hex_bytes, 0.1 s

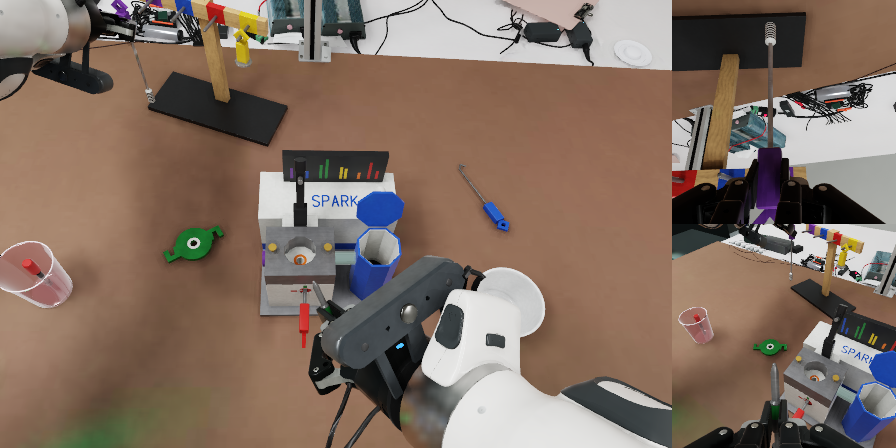R 28 509 172, -44 67 60, 80 0 60, 10. L -329 578 711, 22 64 74, -95 -4 32, 21. Camera 848, 6 87 49, 100 -7 0

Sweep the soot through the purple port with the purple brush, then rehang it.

800800800800800800FFF800800800800800800FF7
